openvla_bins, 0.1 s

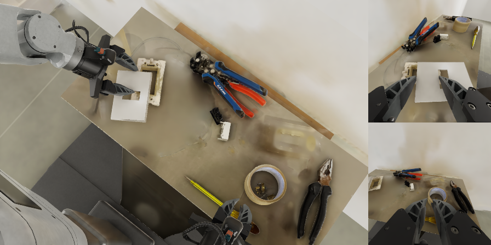R 110 173 931, 41 -53 74, 87 48 -14, 15. L -127 -103 1104, 70 28 66, -15 96 -26, 50. Camera 1105, 0 -26 -97

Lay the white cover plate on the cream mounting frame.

128 128 128 128 128 128 46 135 121 130 128 129 130 23
